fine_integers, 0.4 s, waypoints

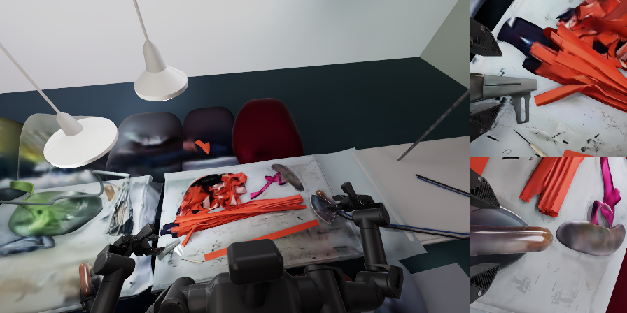R 474 -528 104, 48 34 -81, 58 -82 0, 72. L 277 439 100, 27 -38 -88, -82 -58 -1, 63. Camera -41 45 1209, 62 -2 -78, -4 -100 -1
47442,-52840,10357,-26917,-8603,-8742,7194,27719,43913,10010,25337,-13145,6334,6305

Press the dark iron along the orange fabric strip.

47506,-52766,9270,-26926,-8599,-8746,2299,27724,43934,10008,25353,-13147,6329,6416
